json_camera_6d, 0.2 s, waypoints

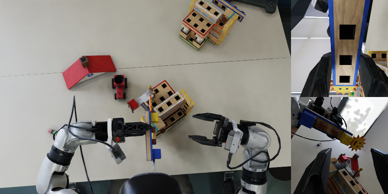R 129 79 717, -98 -17 -7, 18 -95 -24, 52. L 6 85 731, 100 -6 3, -1 31 95, 31. Camera 950, 0 -31 -95
{"right": {"position": [0.129, 0.079, 0.717], "rotation": [0.026, 0.249, -0.968, 0.178, -0.954, -0.241], "gripper": 0.052}, "left": {"position": [0.006, 0.085, 0.731], "rotation": [0.067, 0.950, -0.304, -0.011, 0.306, 0.952], "gripper": 0.031}}

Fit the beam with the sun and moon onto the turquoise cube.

{"right": {"position": [0.119, 0.089, 0.722], "rotation": [0.007, 0.420, -0.907, 0.142, -0.899, -0.415], "gripper": 0.051}, "left": {"position": [0.005, 0.086, 0.729], "rotation": [0.061, 0.950, -0.307, -0.005, 0.308, 0.951], "gripper": 0.017}}
